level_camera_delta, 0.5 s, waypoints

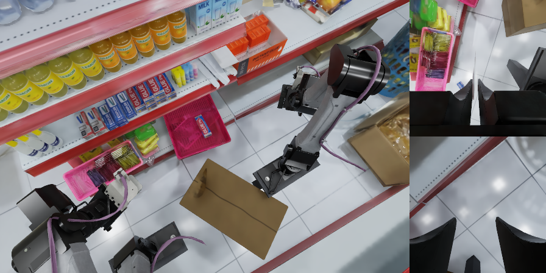R 373 829 462, 11 78 62, 98 0 -17, 61. L -232 599 31, 29 82 50, 71 16 -69, 7. Camera 1154, 0 94 34, 100 0 0

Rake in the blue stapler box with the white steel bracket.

R500500500500500500501 L580442535523526491493
